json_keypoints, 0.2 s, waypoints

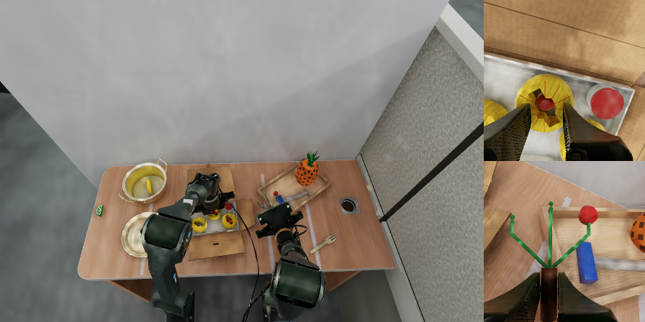R 280 -167 60, 77 9 -63, 32 -91 25, 14. L 310 53 41, 5 -4 -100, 37 -93 5, 29. Camera -122 -37 1001, 56 -2 -83, -3 -100 0
{"right": {"points": [187.6, -178.4, 135.7, 274.5, -151.7, 55.5, 285.2, -182.6, 64.0]}, "left": {"points": [303.8, 57.0, 160.6, 319.0, 30.2, 42.1, 301.1, 75.4, 39.5]}}

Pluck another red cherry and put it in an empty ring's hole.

{"right": {"points": [187.6, -178.5, 135.6, 275.1, -153.8, 55.9, 284.4, -180.5, 63.2]}, "left": {"points": [303.6, 58.3, 163.1, 318.5, 31.5, 44.5, 300.2, 77.4, 42.2]}}
